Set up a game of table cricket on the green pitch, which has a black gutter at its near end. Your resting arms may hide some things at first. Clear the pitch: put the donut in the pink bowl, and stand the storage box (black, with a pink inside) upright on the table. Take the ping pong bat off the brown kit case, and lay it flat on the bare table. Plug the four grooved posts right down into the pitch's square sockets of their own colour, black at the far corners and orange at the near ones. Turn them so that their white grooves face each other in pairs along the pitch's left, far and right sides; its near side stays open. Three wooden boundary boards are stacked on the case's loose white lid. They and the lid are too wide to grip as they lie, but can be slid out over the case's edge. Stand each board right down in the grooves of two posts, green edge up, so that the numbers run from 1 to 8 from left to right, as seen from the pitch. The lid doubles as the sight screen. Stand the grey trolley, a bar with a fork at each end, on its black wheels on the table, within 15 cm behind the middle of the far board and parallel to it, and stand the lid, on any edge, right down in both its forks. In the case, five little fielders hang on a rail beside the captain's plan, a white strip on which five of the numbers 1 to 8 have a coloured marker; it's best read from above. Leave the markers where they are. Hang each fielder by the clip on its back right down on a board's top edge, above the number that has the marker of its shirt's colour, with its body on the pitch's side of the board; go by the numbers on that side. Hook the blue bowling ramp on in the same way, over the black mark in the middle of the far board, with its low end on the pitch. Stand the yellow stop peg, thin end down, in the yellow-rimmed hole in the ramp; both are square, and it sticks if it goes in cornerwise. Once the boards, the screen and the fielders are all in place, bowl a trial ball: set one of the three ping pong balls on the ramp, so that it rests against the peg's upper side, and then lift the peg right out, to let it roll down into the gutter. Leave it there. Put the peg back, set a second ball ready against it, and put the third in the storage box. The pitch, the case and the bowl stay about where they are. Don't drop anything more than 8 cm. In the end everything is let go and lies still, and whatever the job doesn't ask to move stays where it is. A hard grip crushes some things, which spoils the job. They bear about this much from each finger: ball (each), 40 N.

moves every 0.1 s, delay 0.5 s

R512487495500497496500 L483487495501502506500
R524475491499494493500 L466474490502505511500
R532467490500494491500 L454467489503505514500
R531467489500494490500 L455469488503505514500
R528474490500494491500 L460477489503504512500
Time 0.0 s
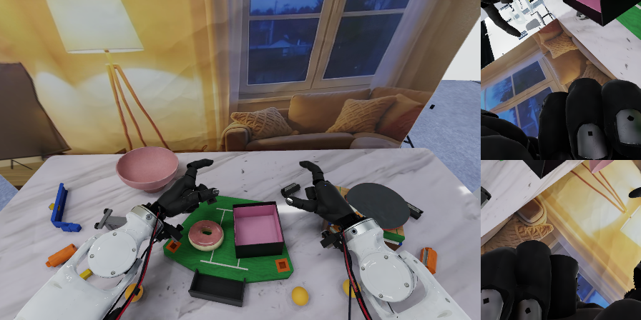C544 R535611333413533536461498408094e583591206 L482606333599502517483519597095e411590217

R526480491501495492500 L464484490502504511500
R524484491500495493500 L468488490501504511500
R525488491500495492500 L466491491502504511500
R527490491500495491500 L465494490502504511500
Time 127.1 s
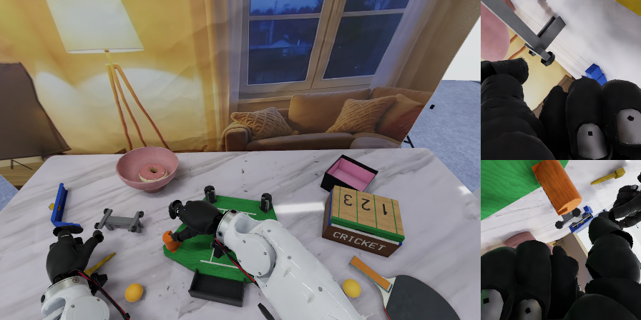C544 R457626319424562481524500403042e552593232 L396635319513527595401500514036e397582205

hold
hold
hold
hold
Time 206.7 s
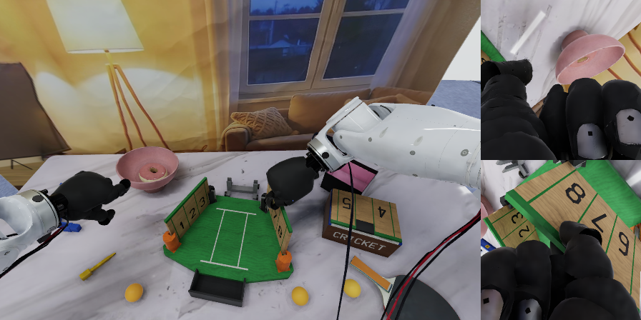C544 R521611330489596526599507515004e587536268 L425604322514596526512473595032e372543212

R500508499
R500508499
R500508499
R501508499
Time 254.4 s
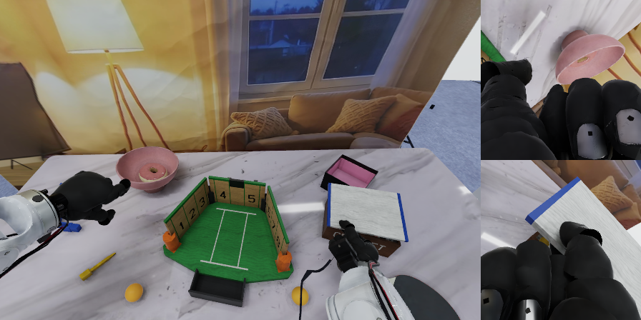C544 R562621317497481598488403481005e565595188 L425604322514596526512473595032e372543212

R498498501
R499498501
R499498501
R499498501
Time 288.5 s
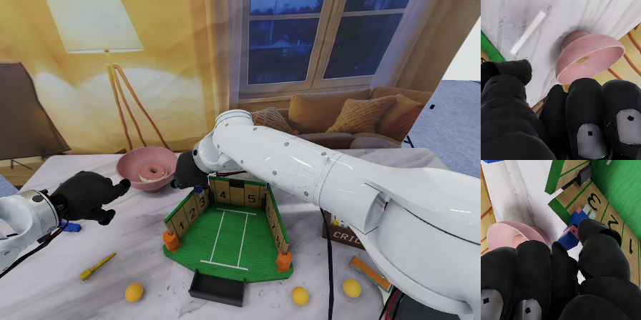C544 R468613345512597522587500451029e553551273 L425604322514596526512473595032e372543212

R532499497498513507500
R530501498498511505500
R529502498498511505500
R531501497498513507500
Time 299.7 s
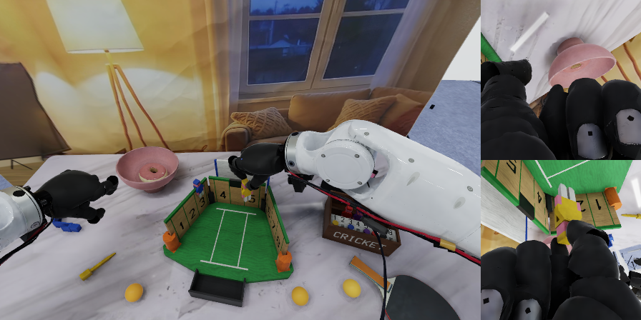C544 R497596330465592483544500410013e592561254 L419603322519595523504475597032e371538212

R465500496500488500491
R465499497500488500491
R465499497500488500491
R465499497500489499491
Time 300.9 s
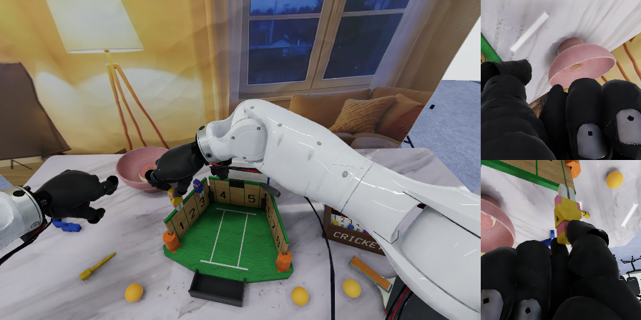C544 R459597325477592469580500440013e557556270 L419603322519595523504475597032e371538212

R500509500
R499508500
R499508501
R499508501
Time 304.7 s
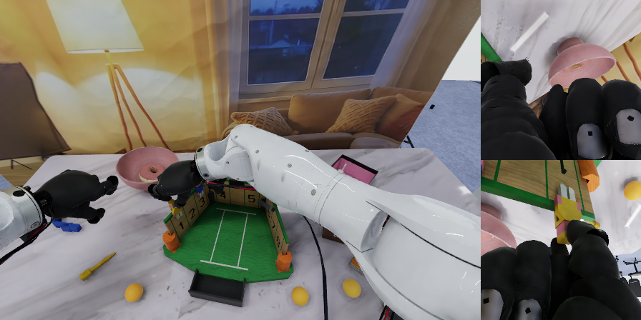C544 R455611327475593472580503440013e550558270 L419603322519595523504475597032e371538212

R500502499e500496502
R502503501
R502502501
R502502501
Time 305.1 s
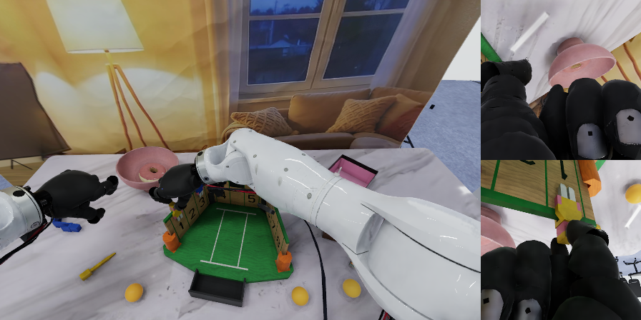C544 R455614327475593472580503440013e549559269 L419603322519595523504475597032e371538212

R502502501
R502502501
R500500500
hold
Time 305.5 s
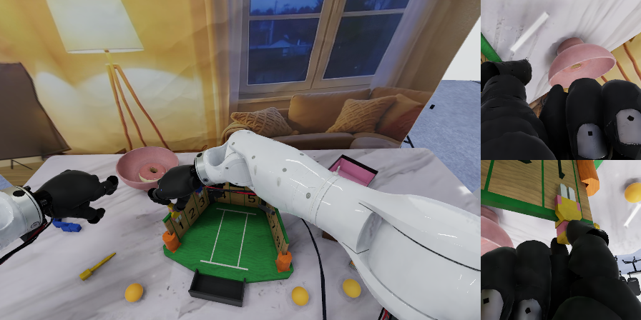C544 R454614326475592471580503440013e549558270 L419603322519595523504475597032e371538212

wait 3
R500500500500500501523
R500500500500500501523
R500500500500500500513
hold
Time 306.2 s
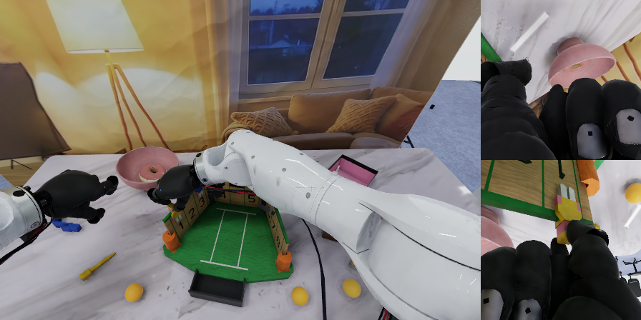C544 R454614326475593472580503440013e549558270 L419603322519595523504475597032e371538212

R499498500
R499498500
hold
hold
hold
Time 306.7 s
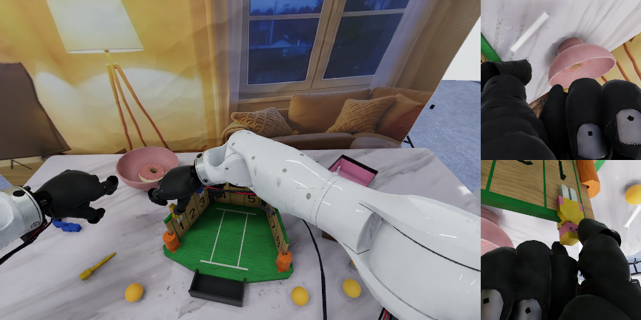C544 R455614326476593472580503440028e549558270 L419603322519595523504475597032e371538212

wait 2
R500485500 L489508502498500504500
R500470500 L478516504496500508500
R500463502 L476518506495499509500
R500478502 L476519507495499509500
R501493501 L475520507496499509500
R502501500 L477518506496499508500
L478518506495500508500
L475519507496500510500
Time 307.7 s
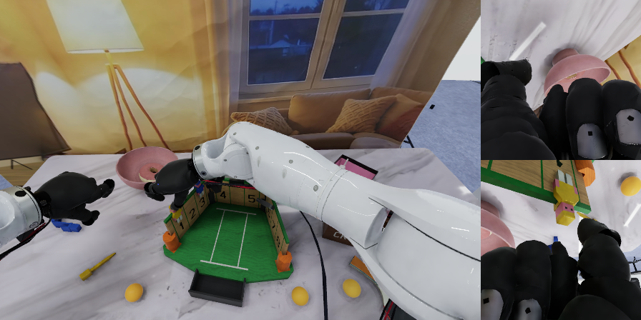C544 R454605326475592471580503440028e551556271 L412608323509598519506481598033e372541212

L478518506496499508500
L479519506495499508500
L475520507495499510500
L478518506496499508500
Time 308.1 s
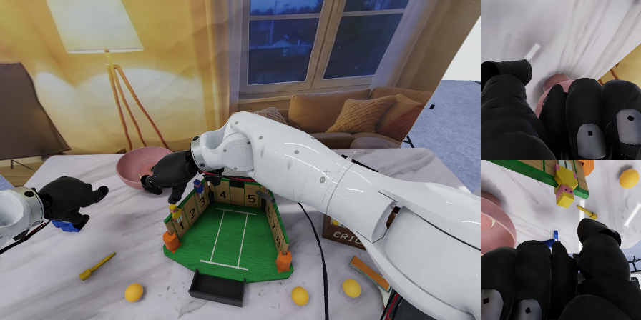C544 R454603326475593472580503440028e553555271 L401616326495599512508488599033e374547215

Re501495502 L478519506496500508500
Re501494502 L477519507496500509500
L480518506496499508500
L489511504497500504500
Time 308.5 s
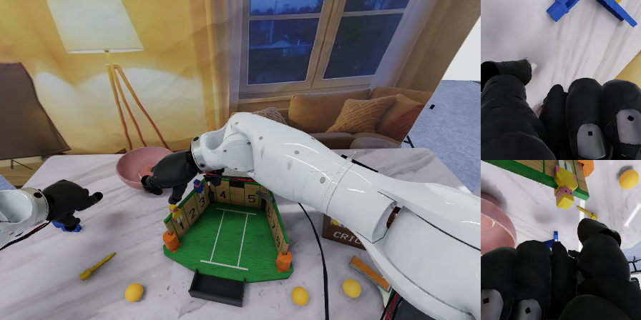C544 R454603326475593472580503440028e553555271 L390624328480598506508496600033e376553219

L494510503498500502500
L494512503499500503500
L496513502
L498511501499500501500
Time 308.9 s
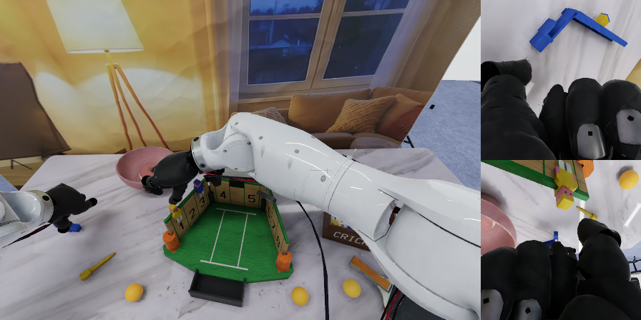C544 R454603326475593472580503440028e553554272 L381630330469595501508501600033e379557222

L498508501499500502500
L499507502
L498507502499500501500
L498507501
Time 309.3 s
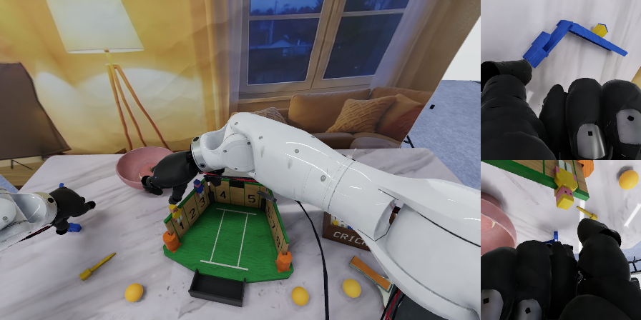C544 R454603326475593472580503440028e553554272 L377636331465594499507504600033e381559225

L499507501499501501500
L500504501
L502502501
L503501501
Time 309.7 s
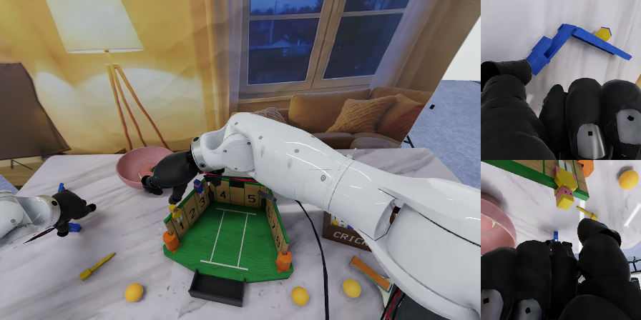C544 R454603326475593472580503440028e553554272 L375638331463593497507506600033e382561226

L503501501
L502500501
L502500501
hold
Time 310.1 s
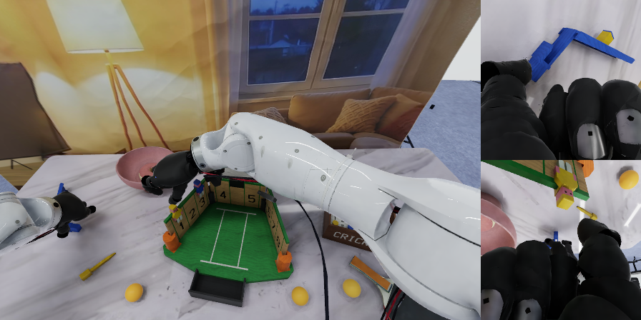C544 R454603326475593472580503440029e553554272 L374640332462592497507506600033e383562227

hold
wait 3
L500507500
L500513500
L501514500
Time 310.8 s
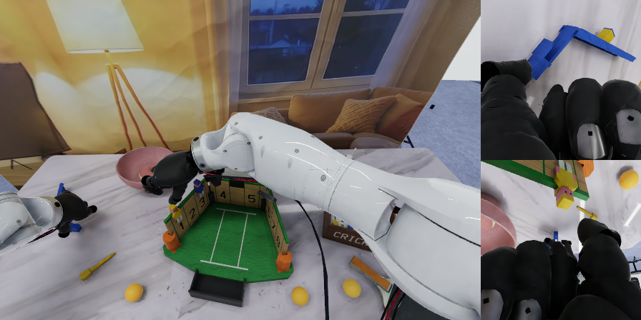C544 R454603326475593472580503440029e553554272 L375640332462592497507506600033e384562228

L500508500500499500500
L500506501
L499506501
L500507501
L500507501
L500507501
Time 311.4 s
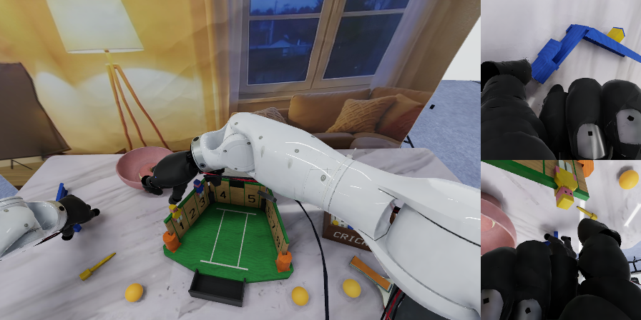C544 R454603326475593472580503440029e553554272 L375645332462592496507507599033e385564229

L500506500
L500503500
hold
hold
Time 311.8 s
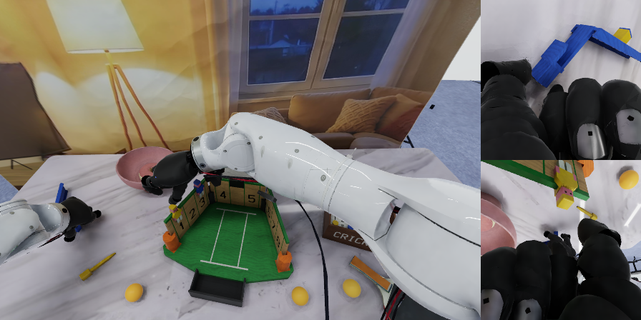C544 R454603326475593472580503440029e553554272 L375648332462592496507507600033e386565229

hold
L499500500501499500466
L500500500501499500466
L500501499500500500490
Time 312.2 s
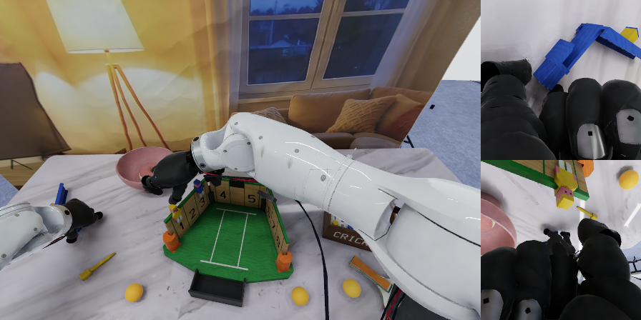C544 R454603326475593472580503440029e553554272 L375649332462592496507507600033e387566230

L500501500500500500489
L500501500500500500489
hold
hold
hold
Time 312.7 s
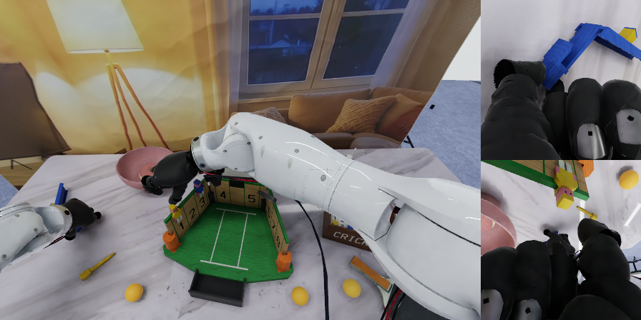C544 R454603326475593472580503440029e553554272 L375649332461592497506506600014e386565229

hold
L501484497500503500490
L501468495500507500490
L497474493501513501490
L498490489501518501490
L499501483499519501490
L499500484499519501490
L499499485499519501490
L499500485500518501490
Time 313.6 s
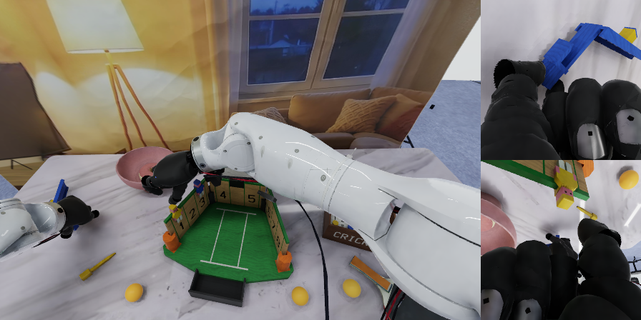C544 R454603326475593472580503440029e553554272 L376641331462593502517505598014e382561226

L498500485500518501490
L497500485499519501490
L497499486500518501490
L497497488500518501490
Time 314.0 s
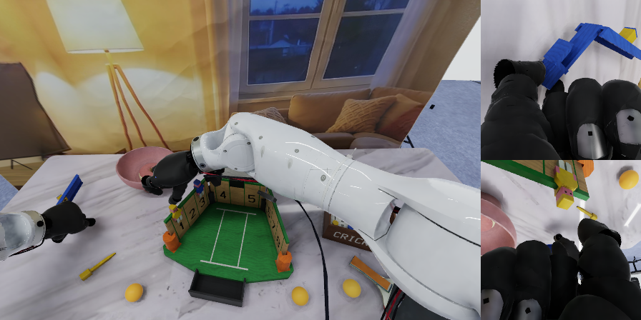C544 R454603326475593472580503440029e553554272 L378641325464592513545506589014e378555222

L498498488500518501490
L498497489501518500490
L498497488501519500490
L497497489500518501490
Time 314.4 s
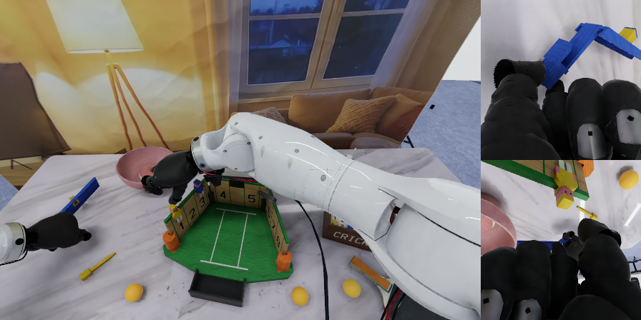C544 R454603326475593472580503440029e553554272 L379642319469592522568506573014e376551220

L498497490500518501490
L500497490501518500490
L501498490501518500490
L501499490501519500490
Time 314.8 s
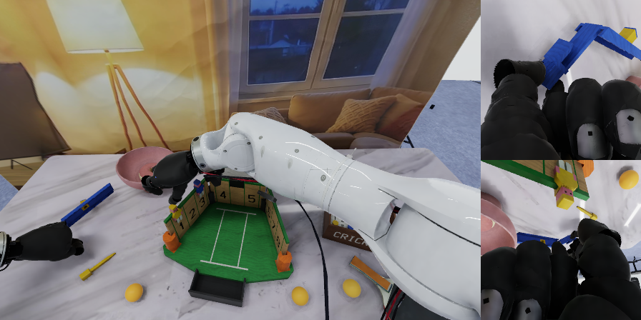C544 R454603326475593472580503440029e553554272 L380642313477593530586506550014e375549221

L501504495501513500490
L499509499501505500490
L500510499500503500490
L500508499500503500490
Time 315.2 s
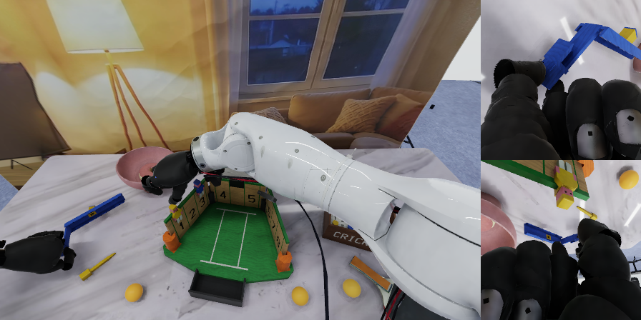C544 R454603326475593472580503440029e553554272 L380642307485593535597507524014e376550223

L500506501
L500505501501502500490
L500506500500503500490
L500506500
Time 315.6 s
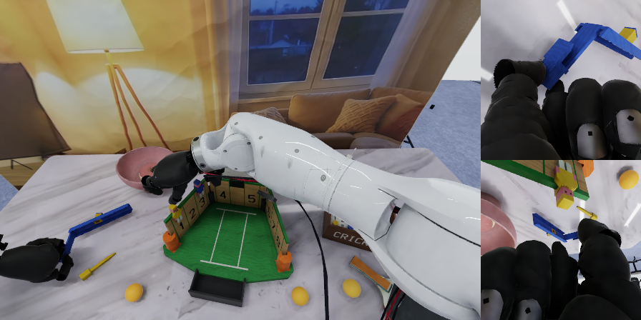C544 R454603326475593472580503440029e553554272 L380645305490593537599506511014e378552226

L500503501501501500490
hold
hold
hold
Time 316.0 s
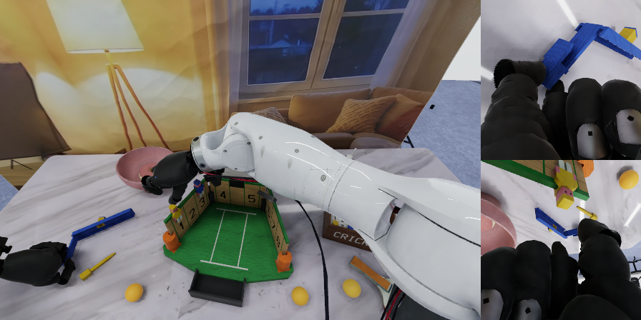C544 R454603326475593472580503440029e553554272 L380648304492593537600506508014e379554227

hold
L500500501500501501521
L500500501500501501521
L500499501500500500513
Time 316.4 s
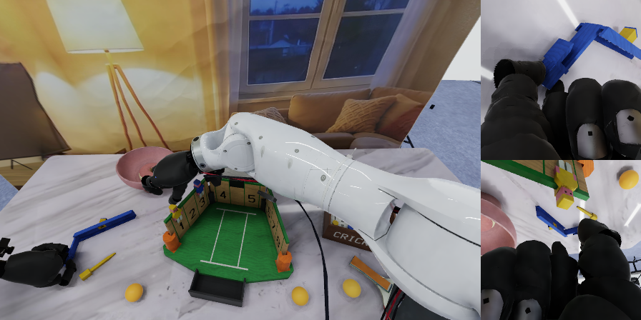C544 R454603326475593472580503440029e553554272 L380649304492592537600506507014e380555228

hold
hold
hold
hold
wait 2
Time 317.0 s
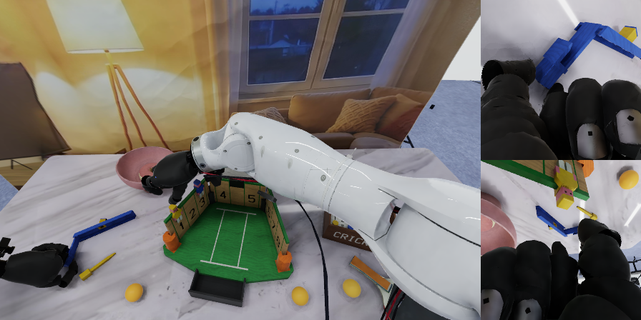C544 R454603326475593472580503440029e553554272 L380649304492592538600506507028e379554227

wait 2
L501485497500497498500
L501470494501494495500
L497479494502490493500
L497495496501487491500
L500502496500486489500
L498501497501485489500
L496502496501485490500
L497502496501485490500
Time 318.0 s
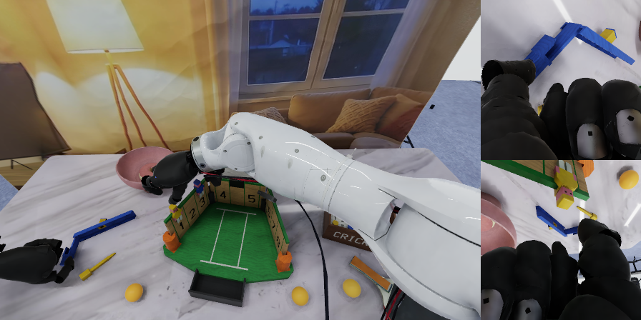C544 R454603326475593472580503440029e553554272 L381640304495592539599499516028e377551224

L498501497501485489500
L498501496501486489500
L498502496501486490500
L499502497501485490500
